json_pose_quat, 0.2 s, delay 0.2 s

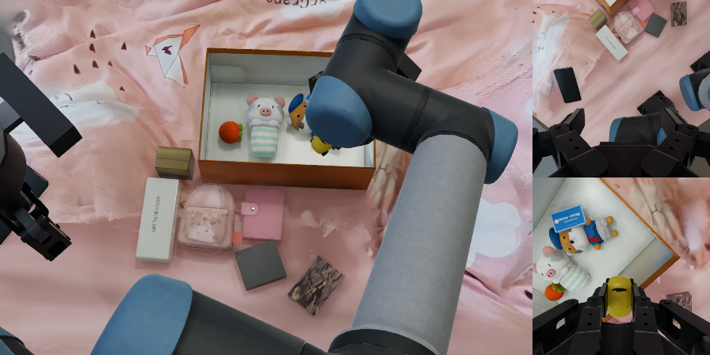R 482 -162 162, -12 12 -98, -72 -70 0, 24. L 242 157 462, 0 0 -100, -65 -76 0, 85. Camera 83 -93 1071, 33 3 -94, 8 -100 0
{"right": {"position": [0.482, -0.162, 0.162], "rotation": [0.034, -0.917, 0.389, 0.082], "gripper": 0.024}, "left": {"position": [0.242, 0.157, 0.462], "rotation": [0.002, -0.938, 0.348, 0.000], "gripper": 0.085}}

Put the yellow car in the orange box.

{"right": {"position": [0.503, -0.127, 0.044], "rotation": [0.022, -0.967, 0.241, 0.082], "gripper": 0.000}}
